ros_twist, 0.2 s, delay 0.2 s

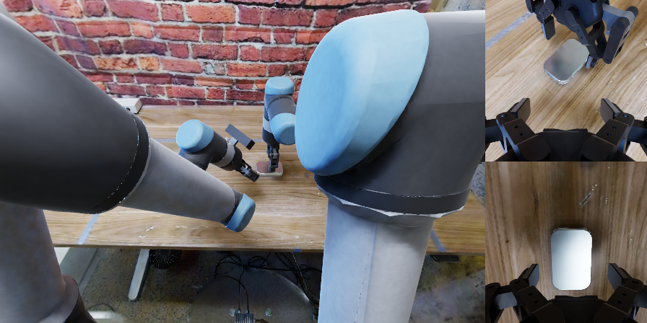R 591 -65 58, 0 0 -100, -100 -2 0, 85. L 524 20 89, 38 -43 -82, -75 -66 0, 85. Camera 22 24 653, 69 1 -73, 1 -100 -1

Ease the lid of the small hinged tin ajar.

right_twist: {linear: {x: -0.002, y: -0.003, z: 0.001}, angular: {x: 0.00, y: 0.00, z: 0.00}}
right_gripper: {position: 0.085}
left_twist: {linear: {x: 0.000, y: 0.000, z: 0.000}, angular: {x: 0.00, y: 0.00, z: 0.00}}
left_gripper: {position: 0.083}
